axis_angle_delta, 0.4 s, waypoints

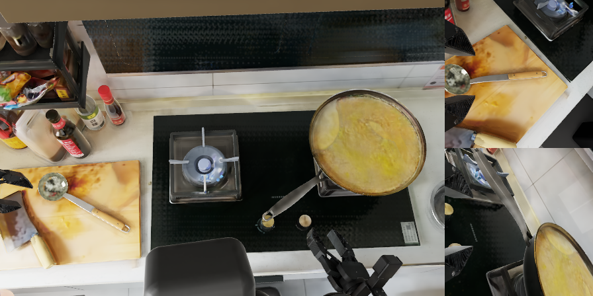R 218 -306 160, 86 26 -43, 0 -86 -51, 63. L 339 437 220, 6 -48 -87, -74 56 -36, 54. Camera 36 -35 1211, 38 -3 -93, -5 -100 1

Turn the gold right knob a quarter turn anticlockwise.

right position: 0.9 1.7 -5.6; rotation: -0.60 0.28 -0.75 24.3; gripper: 6.2
left position: 0.0 0.0 0.0; gripper: 5.4
